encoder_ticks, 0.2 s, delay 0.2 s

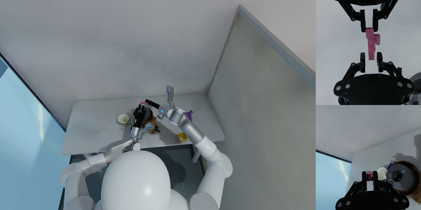R joints 68 32 -50 -91 127 23 -43, 615 -19 346, 72 59 -36, 21 -67 -71, 12. L joints -57 27 82 -89 -8 22 53, 604 27 301, 88 -21 42, 20 -65 -74, 20. Camera -57 -51 1142, 63 -3 -78, -3 -100 1
2821,2415,1476,1010,3495,2304,1557,12,1404,2352,2978,1040,1960,2294,2655,20

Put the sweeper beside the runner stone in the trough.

2879,2406,1435,1075,3477,2475,1599,0,1374,2668,3053,861,2024,2120,2500,19
